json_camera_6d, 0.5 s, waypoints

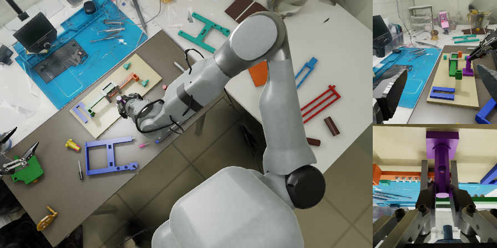R -236 -88 1050, -53 -27 80, -66 72 -20, 18. L -480 36 882, 53 -76 38, 85 52 -14, 79. Camera 1074, 0 -26 -96
{"right": {"position": [-0.236, -0.088, 1.050], "rotation": [0.525, 0.639, 0.562, -0.664, 0.721, -0.198], "gripper": 0.018}, "left": {"position": [-0.480, 0.036, 0.882], "rotation": [0.089, -0.399, -0.912, 0.845, 0.515, -0.143], "gripper": 0.079}}

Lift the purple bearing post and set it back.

{"right": {"position": [-0.234, -0.091, 1.050], "rotation": [0.691, 0.284, 0.664, -0.136, 0.954, -0.267], "gripper": 0.000}, "left": {"position": [-0.480, 0.036, 0.882], "rotation": [0.089, -0.400, -0.912, 0.845, 0.515, -0.143], "gripper": 0.080}}
